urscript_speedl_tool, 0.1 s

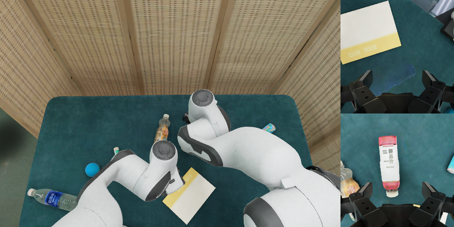R 117 989 432, 5 99 10, 84 1 -54, 85. L -41 993 195, -6 99 -9, -85 -10 -52, 85. Camera 1158, -1 89 46, 100 1 0

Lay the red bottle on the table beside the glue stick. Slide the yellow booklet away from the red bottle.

speedl(in_tool([0.003, -0.006, 0.058, 0.01, -0.01, -0.04]), a=5) # right
rq_move(0) # right
speedl(in_tool([0.036, -0.007, 0.027, -0.01, 0.04, 0.16]), a=5) # left
rq_move(0) # left
